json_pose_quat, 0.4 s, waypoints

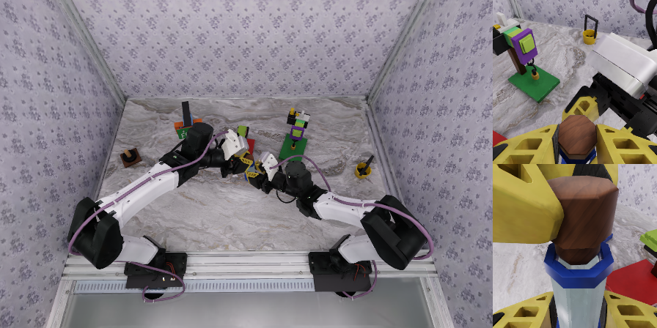R 272 -13 163, 53 81 -25, 84 -55 0, 27. L 273 -6 232, 23 -87 -43, -97 -26 1, 24. Camera -169 -1 957, 50 0 -86, 0 -100 -1
{"right": {"position": [0.272, -0.013, 0.163], "rotation": [0.291, -0.694, -0.377, -0.540], "gripper": 0.027}, "left": {"position": [0.273, -0.006, 0.232], "rotation": [0.328, 0.673, -0.511, 0.422], "gripper": 0.024}}

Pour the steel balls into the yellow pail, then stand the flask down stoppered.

{"right": {"rotation": [0.291, -0.694, -0.376, -0.540], "gripper": 0.015}, "left": {"position": [0.273, -0.005, 0.223], "rotation": [0.329, 0.672, -0.510, 0.424], "gripper": 0.013}}
